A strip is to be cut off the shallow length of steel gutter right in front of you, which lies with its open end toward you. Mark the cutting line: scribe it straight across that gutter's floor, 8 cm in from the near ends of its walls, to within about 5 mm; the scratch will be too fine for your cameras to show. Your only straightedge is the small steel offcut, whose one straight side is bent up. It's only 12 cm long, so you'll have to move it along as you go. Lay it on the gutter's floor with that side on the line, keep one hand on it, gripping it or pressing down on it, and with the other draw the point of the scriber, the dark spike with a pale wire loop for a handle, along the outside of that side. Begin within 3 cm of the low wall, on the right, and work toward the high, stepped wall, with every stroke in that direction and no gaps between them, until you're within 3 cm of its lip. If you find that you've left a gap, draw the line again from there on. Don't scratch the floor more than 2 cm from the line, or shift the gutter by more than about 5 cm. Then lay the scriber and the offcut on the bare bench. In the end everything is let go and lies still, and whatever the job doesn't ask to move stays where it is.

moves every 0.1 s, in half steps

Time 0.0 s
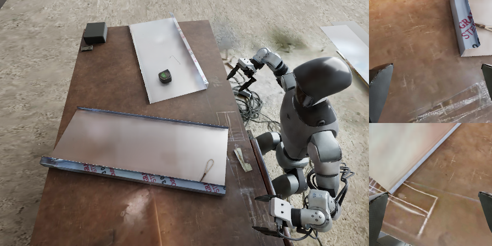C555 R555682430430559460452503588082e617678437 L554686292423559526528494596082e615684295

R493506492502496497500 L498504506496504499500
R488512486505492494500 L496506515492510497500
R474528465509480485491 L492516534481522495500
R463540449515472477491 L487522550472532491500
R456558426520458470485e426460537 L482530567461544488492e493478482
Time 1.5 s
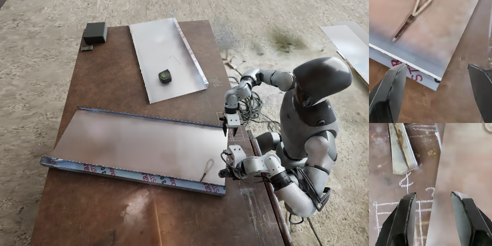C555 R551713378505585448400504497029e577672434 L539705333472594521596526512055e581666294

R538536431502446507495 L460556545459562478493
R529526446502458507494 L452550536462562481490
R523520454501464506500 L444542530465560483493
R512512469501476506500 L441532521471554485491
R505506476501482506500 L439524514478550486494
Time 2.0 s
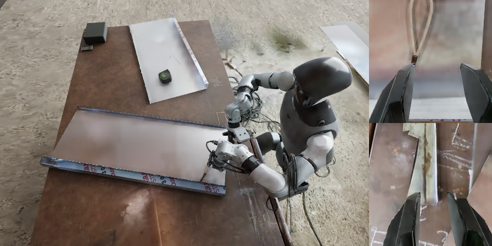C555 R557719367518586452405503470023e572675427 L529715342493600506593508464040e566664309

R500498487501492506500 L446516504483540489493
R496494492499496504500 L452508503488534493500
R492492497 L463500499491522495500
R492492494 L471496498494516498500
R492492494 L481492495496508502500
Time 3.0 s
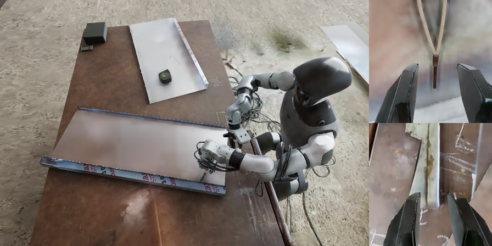C555 R558720367518587453405503468023e571676427 L522719342501600498583498445035e561662320

R492492494 L491486508
R494490495498498506500 L491486508
R494490495498498506500 L490486507
R494492495 L490486507
R492494497 L491486508
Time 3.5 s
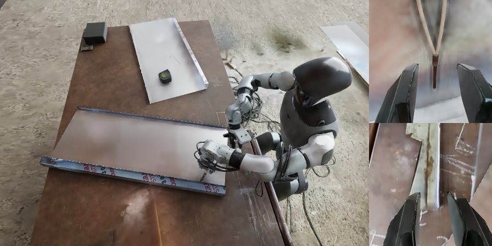C555 R558720366518586453405502467023e571676427 L522719342501600498583498445035e561662320

R492494497 L491486508
R494494498 L491486508
R494494498 L491486508
R494494498 L491486508
R494494498 L491486508
R494494498 L491486508
R494494498 L491486508
R494494498 L492488507
R494496498 L495492504
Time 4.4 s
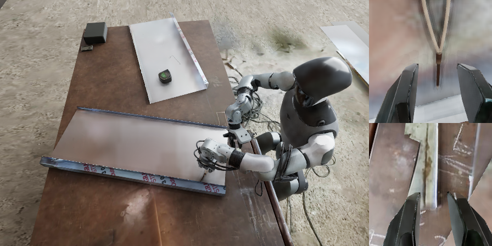C555 R558719366517586453406501467023e571676426 L521718342500600498583499444035e561662320

R496498499 L498496503
L498496503
L497498500
R497510500 L497498500496500502500
R494520501 L497500500492500507500
R496532499 L496504495479498514500
R498538499498498499500 L496508492471500521500
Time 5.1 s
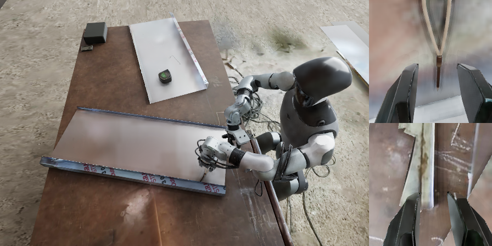C555 R556723366517587453405501467023e572676426 L521719343497600493583499445035e561662321

R501534498 L493510487463500525494
R503528502501498498500 L491510488463500525494
R504516501 L491508488462500526495
R504508501 L491506485464500528500
R506506499 L491506485464500528500
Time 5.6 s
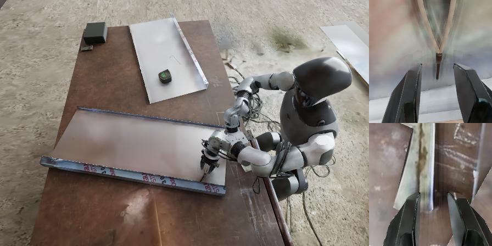C555 R556726366517587453406501467023e572678426 L521721342480593468583499444028e560663325

R504506501 L494508485465500526500e498506539
R504506501 L495514486471498521500e500510536
R504506501 L495520486478498516500
R504506501 L499524489487498507500
R504506501 L499524489493498502500
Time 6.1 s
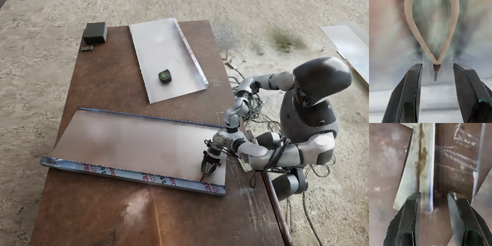C555 R556726366517586453406501466023e572678426 L521725341471584454583498445028e561666331

R504506501 L497514490
R506506502 L498508496
R506506502501500498477 L504508498498502499471
R505506504501500498477 L504508498498502499471
R502506504501502498490 L507508498497500498485
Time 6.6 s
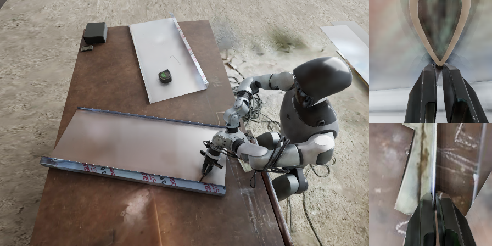C555 R557726366518586453406500466001e572678425 L520726340470583454583500445006e561667332

R504506505 L506508495497500498494
R502506504 L508508496497500498494
R504506505 L507508498498502496494
R504506505 L506508495
R502506504 L506508495
R504506505 L506508495
R504506505 L505506496
R504506505 L505506496
R504506505 L505508496
R504494508 L502492497498500499494
R504480511500500500499 L500478500
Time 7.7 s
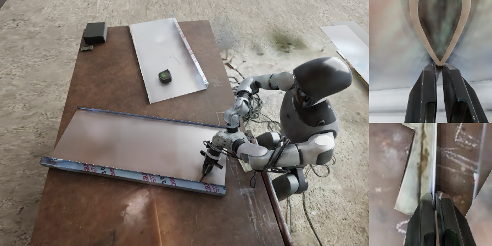C555 R556726367517587453406500466001e573677426 L521725340470583454583499445006e561666332

R497470523500510500499 L496452515
R488464531497518500499 L491430528
R477474543498532499499 L486426542520494497494
R466482547498538499499 L482430549539490492494
R461488548498542499499 L478442549563484488494
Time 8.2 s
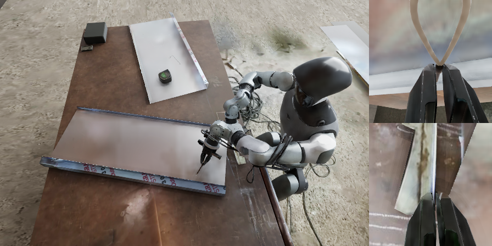C555 R552722376508587452401501485001e576675432 L517711347474589464585504448006e559658331

R457490550497544500499 L476452545574480486494
R453490552497544500499 L476460542579476485494e500480470
R447492555499544502499 L477462546581474484494e501488478
R441494553499534502499 L486468545577468481494
R440500552500524500499 L490470543575462482494
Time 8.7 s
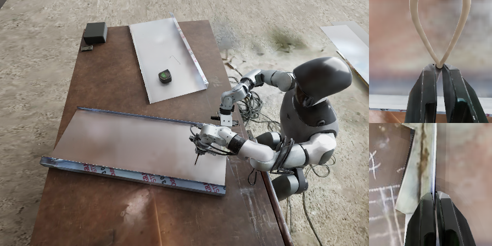C555 R542721387493587451401500514001e580674435 L514704355488598513595515473006e559656325

R442502546500512500499 L499478537571456479494
R445502539 L503480535568452477494
R457502530 L509484535567450476494
R471502521 L514486538565450474494
R487502510 L518486536561448473494
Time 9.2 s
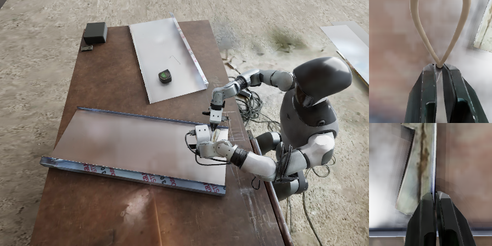C555 R533722393492587451402501518001e578673434 L516703361492583555599500515007e562662319

R493498502 L519486537559448472494
R497496500 L519486535559448472494
R498496499 L519484535561450473494
R498496499 L517480533558452477494
R497496500 L514478534556456480494
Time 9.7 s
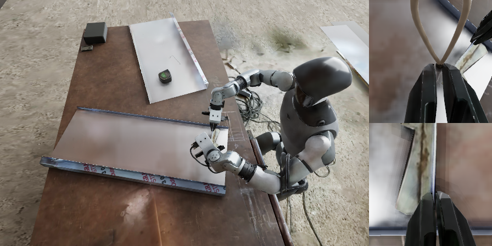C555 R533722394492587451402501518001e577673434 L521705367480558579582466546006e569675313

R497496500 L513488548548466487494
R497496500 L512498563545474491494
R497496500 L507504563532484497494e528554542
R497496500 L503506555523492503494e520538543
R497496500 L498506536511496506494
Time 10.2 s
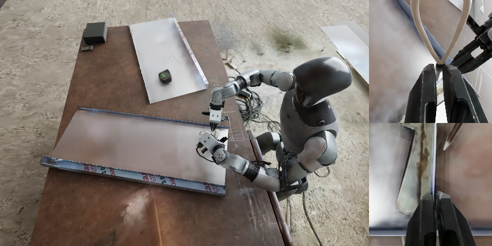C555 R533722394492587451402501518001e577673434 L524707381472537588572448545007e575687319

R497496500 L498510519505498504494
L500504510
L501502506
L502502504
L504500505
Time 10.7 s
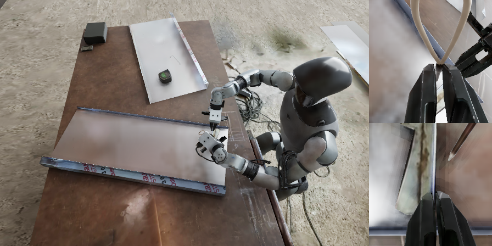C555 R533722394492587451402501518001e577673434 L523708382470536588572447546007e576688321

L504500505
L505500504
L505500504
L505498504
L505500504
L505500504
L505500504
L505500504
L505500504
L504498505
L502498504
hold
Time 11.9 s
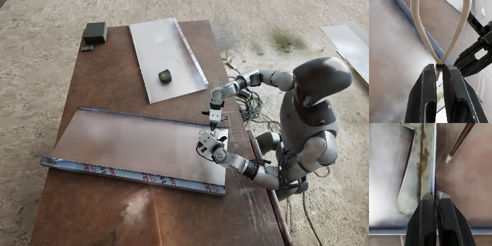C555 R532722394492587451402501518001e577673434 L524708382470536589572448545006e576688321

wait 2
R499506504
R501510508
R502516514
R503522515
R505524514
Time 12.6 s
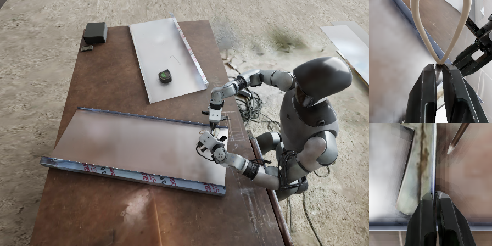C555 R533724396492587451402501518001e578673435 L524708382471536589572448545006e576688321

R505526509500500497499
R509522505501500496499
R510518503
R510516503504502495514
R508514503502502497506
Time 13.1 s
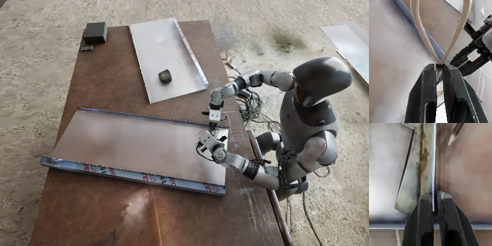C555 R532726396492587451402501518006e578674434 L524708382471536589572448545006e576688321

R508514503
R508514503
R505514504 L502502507
R502514504 L505504516502500501494
R501514506504502498509 L506508525504500501494
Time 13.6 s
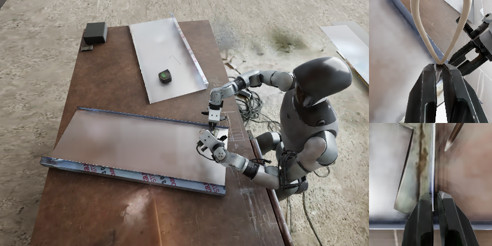C555 R532726396492586450402501517006e578674434 L524708384471535589573448544006e576689322

R501514506504502498509 L505512529
R504514505502502497510 L505514529503500500494
R508514503501500496506 L505516529
R509514505 L505514524501500498494
R510514503 L504514518
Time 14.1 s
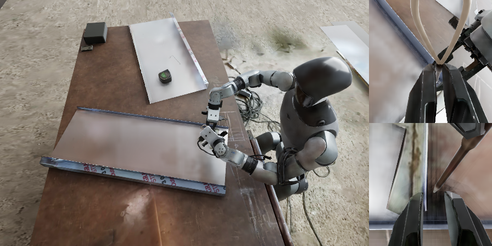C555 R531726397490586451402499517017e578674434 L526710391472532590573447542006e577690326

R510514503 L502510507
R510514503504502495500 L502506504
R510514503504502495500 L500506500
R510514503504502495500 L500506500
R512514504 L500504500
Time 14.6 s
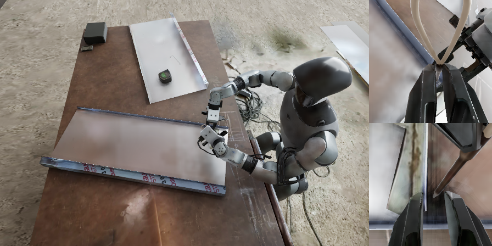C555 R531726397490587451402499518018e578674434 L526710392471532590573447542006e577690327

R512514501 L501504498
R512514501 L501504498
R512514504 L501504498
R513514503
R512514501
R512514501
R513514503
R512514501
R510514503
R512514504
R512514501
R510514503
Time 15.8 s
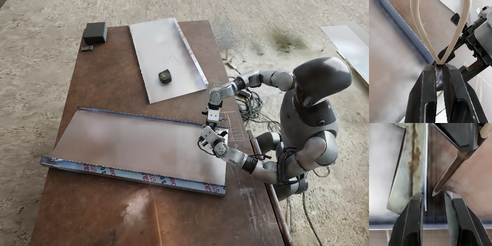C555 R531726397490587451402499518018e578674434 L526711391471533590573447542006e577690326

R510514503
R510514503
R510514503
R510514503
R510514503
R510514503 L500504500
R510514503 L502508501
R510514503 L500512503
R510514503 L502512504
R512514501 L502512504
R512514501 L503512502
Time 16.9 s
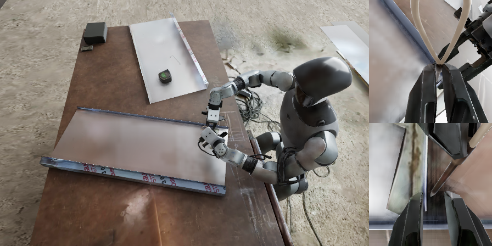C555 R530726397490587451402499518018e578674434 L526713392471533590573447543006e577690327

R512514501 L502514501
R512514501 L502510501
R512514501 L500508503
R512514501 L500508503
R513514503 L500508503
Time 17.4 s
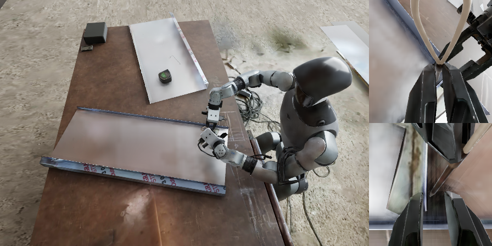C555 R530726397490587451402499518018e578674434 L527715392471532590573446542006e578691327

R513514503 L500500500
R512514501
R512514501
R513514503
R512514501
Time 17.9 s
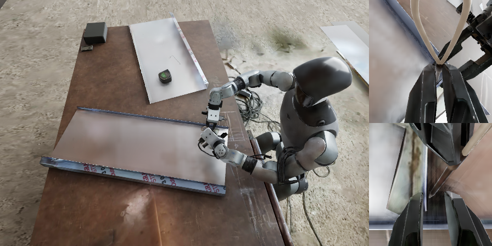C555 R530726397490587451402499517018e578674434 L527715392472532590573446542006e578691327

R512514504 L498504499
R512514507500502493500 L500508497
R511514506501504496500 L502514494497500498494
R511514506501504496500 L502520491495498496494
R512514504502504494500 L501520488494498495494
R512514504500502493500 L499520484492498497494
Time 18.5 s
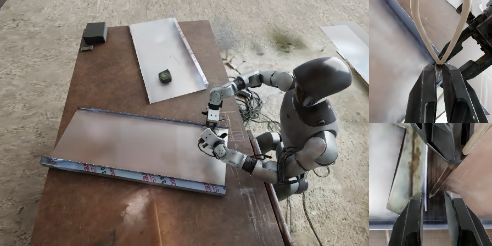C555 R530726397490587451402498517018e578674434 L527715392472531591573446542006e578691327

R515514504500502493500 L498518476491498495494
R515514504500502493500 L497518468491498495494
R516514505502502494495 L497516465489498494494
R518514503502502491495 L497516465489498494494
R518512503502504491493 L497516465489496494494
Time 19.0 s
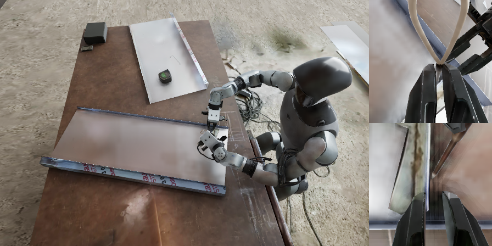C555 R531726397491586451402499517012e578674434 L526715387472535590574448543006e577690324

R518512503502504491495 L497516465489496494494
R515512504502504494495 L497514465490496493494
R512512504501502496500 L497516465490496493494
R508512506501504496494 L497516465490496493494
R508512506 L495516464489496494494
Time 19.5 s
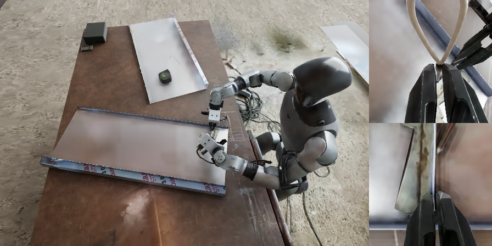C555 R532726396492587451402501518002e578674434 L525715382472538588573449546006e577689321

R507512508502504497500 L495514464491496495494
R508512506 L495514464491496495494
R508512506 L495514464491496495494
R508512506502504497499 L495514464489496494494
R508512506501504496499 L494514462489496494494
